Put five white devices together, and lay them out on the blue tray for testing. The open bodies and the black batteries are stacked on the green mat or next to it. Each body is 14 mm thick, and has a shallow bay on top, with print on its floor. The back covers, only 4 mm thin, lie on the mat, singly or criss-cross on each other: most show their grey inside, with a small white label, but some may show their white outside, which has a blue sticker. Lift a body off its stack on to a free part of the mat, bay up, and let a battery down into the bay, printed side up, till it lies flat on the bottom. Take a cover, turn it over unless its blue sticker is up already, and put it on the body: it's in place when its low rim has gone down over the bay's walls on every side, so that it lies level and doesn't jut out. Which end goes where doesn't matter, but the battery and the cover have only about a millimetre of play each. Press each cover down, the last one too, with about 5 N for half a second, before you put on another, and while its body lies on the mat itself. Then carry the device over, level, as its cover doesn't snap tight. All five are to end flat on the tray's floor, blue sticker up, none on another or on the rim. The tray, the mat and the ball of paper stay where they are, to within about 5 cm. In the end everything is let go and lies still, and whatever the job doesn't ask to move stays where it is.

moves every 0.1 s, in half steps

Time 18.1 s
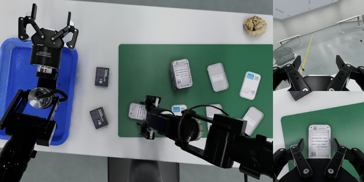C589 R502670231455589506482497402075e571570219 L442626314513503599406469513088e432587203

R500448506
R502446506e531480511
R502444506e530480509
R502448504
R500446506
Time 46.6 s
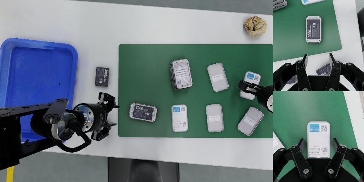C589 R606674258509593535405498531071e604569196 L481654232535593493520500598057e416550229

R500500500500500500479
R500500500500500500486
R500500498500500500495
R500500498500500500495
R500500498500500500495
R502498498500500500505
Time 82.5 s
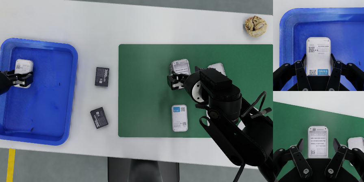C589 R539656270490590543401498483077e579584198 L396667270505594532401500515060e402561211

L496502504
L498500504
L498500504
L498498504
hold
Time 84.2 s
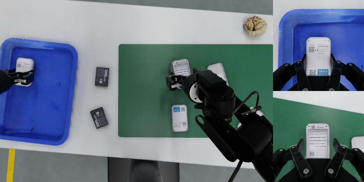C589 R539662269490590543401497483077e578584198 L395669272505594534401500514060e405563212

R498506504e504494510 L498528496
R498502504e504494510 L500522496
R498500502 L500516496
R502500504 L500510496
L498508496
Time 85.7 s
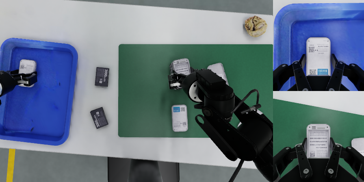C589 R538662270490589544401498483059e578583199 L395673271505594533401500514067e409567213

R500468496
R502466496
R502466496
R502468498
R502478498e514494503 L498496502
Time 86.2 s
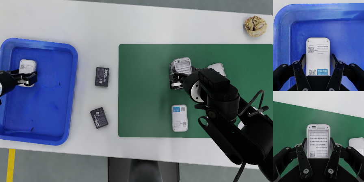C589 R538657270490589544401498483059e579583199 L395672272505594533401500514067e409567213

R502486498e512494505 L498492500
R502492498 L498488500
R500494500 L500484500
R498496500 L500482500
L502480500
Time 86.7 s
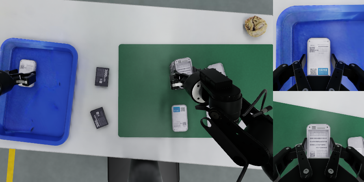C589 R539656269490590543401498483059e581583199 L395671271504594533401499514067e407565212

L502480500
L502482500
L502484500
L502486500
L502486500
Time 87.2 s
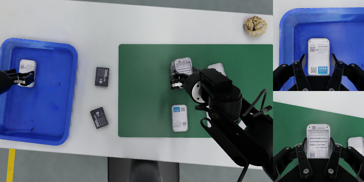C589 R538655269490590543401497483059e581583199 L395669271504594533401499514067e404563212

L502486500
Re506494506 L502488502
Re506494506 L502488502
L502490502
L502490500
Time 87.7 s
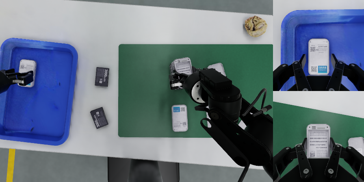C589 R538655269490589544402497483059e581582200 L395667271504594533401499514067e403561211

L502490500
L502492500
L502492500
L502492500
L502492502
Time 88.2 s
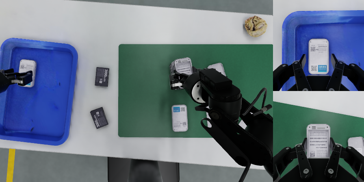C589 R538655269490590543401498483059e582582200 L395665271504594533401499514067e402560211

L502492502
L502492502
L502494500
L502494500
hold
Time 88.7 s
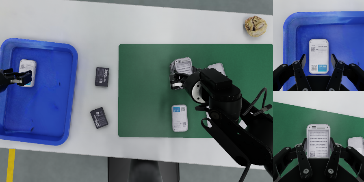C589 R538655270490590543401498483059e582582200 L395664271504594533401499514067e401559210

hold
hold
hold
hold
L528490501502498500500
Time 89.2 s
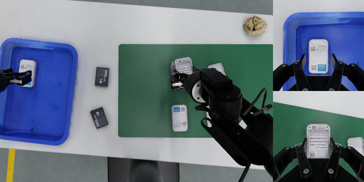C589 R539655270490589544401498483059e582582200 L395664271504594533401500514067e401558210

L556480499
L556480497
L576480497504498500500
L590482496
L582486496
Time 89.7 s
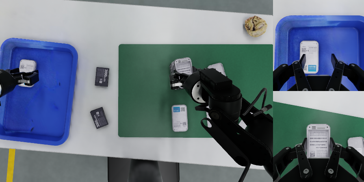C589 R538655269490590543401498483059e582582200 L403662271504594534401499513067e399556209

L594490496
L602492495504500500500
L590496494
L602498493
L612502493504500498500
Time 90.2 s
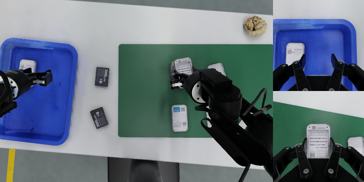C589 R538655269490590543401498483059e582582200 L416660271504593536401499513067e399556209

L598502492
L606504493
L612504491
L598506492502500498500
L606506491
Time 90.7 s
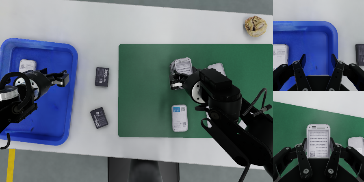C589 R538655269490590543401497483059e582582200 L429660271504593538401499513067e401559211

L612508491504498498500
L598508492
L606510493
L612510493
L598510494
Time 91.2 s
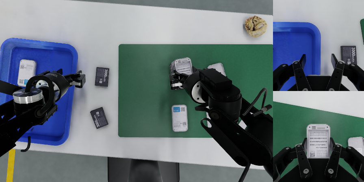C589 R538655269490590543401497483059e582582200 L444661270504592539401499512067e407564213

L602512491502500500500
L600514491504500500500
L596514494
L578512492
L568516493
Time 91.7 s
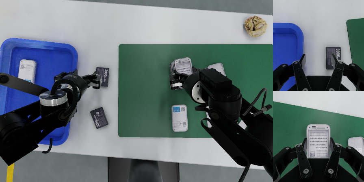C589 R538655269490590543401497483059e582582200 L455662270504591540401499512067e413568215

L558518493e541512522
L552520494e539508522
L546518496502500498500
L538514498
L534514498
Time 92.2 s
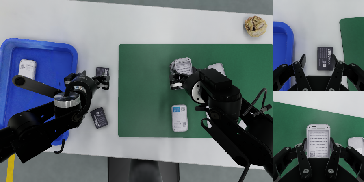C589 R538655269490590543401497483059e582582200 L462664269504591541401500511067e418570218

L530514499
L530512499e529498521
L528512499e529496523
L522510499
L516508499
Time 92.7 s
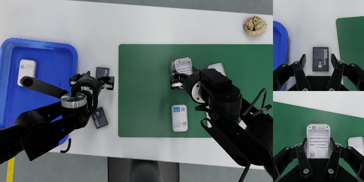C589 R538655269490590543401497483059e582582200 L466665269505591541401500511067e421570220

L512506499
L510504500
L508502500
L506502498
L504502498
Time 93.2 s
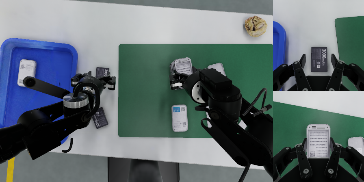C589 R538655269490590543401497483059e582582200 L467666269505591541401500511067e423570221

hold
hold
hold
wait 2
R492500500502496500490e500498502
R466500500504484502490e498496508
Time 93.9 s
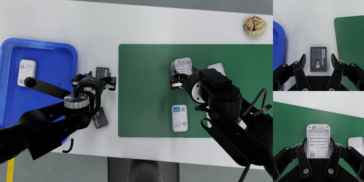C589 R538655269490590543402497483059e581582200 L467666269505591542401500512067e423570221

R428500495508466504490e495492518
R385500485512444505490e491488528
R348504465514422505490e486482539
R323512436514402505490e482476547
R313520400512384503490e478472553
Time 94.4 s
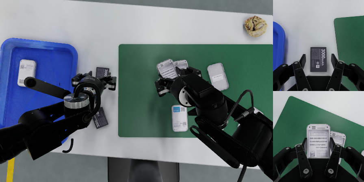C589 R525655268478587544408497461059e581580203 L467666269505591542401500512067e423570221

R324532366508372502490e476468555
R352544337504366496490e476466555
R390556319498366492490e476464553
R432560317493374486490e478466549
R466558331491390484490e480470543
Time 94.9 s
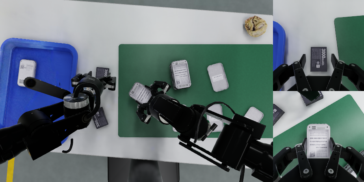C589 R503661247455586524451499413059e578576211 L467666269505591542401500512067e423570221

R492548364491414484490e483476533
R502536404493440488490e487482523
R507524436496460492490
R506516460498476494490
R503510476498484496490
